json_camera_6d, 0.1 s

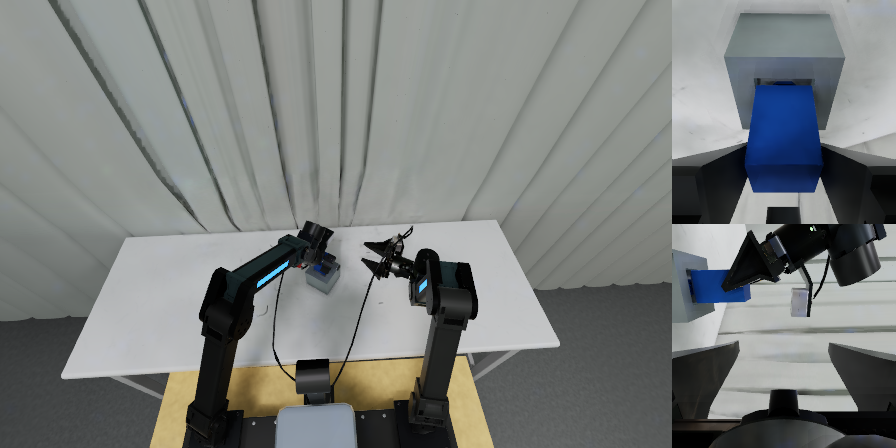R 94 91 948, -90 -33 29, 0 -66 -75, 83. L -48 122 1021, 26 23 94, -86 -39 33, 45. Camera 1002, 0 -64 -77
{"right": {"position": [0.094, 0.091, 0.948], "rotation": [-0.438, 0.678, -0.591, 0.003, -0.656, -0.755], "gripper": 0.083}, "left": {"position": [-0.048, 0.122, 1.021], "rotation": [-0.443, 0.891, -0.102, -0.859, -0.389, 0.332], "gripper": 0.045}}

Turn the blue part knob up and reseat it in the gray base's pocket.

{"right": {"position": [0.094, 0.091, 0.948], "rotation": [-0.438, 0.678, -0.591, 0.003, -0.656, -0.755], "gripper": 0.083}, "left": {"position": [-0.048, 0.119, 1.017], "rotation": [-0.439, 0.892, -0.103, -0.861, -0.385, 0.333], "gripper": 0.033}}
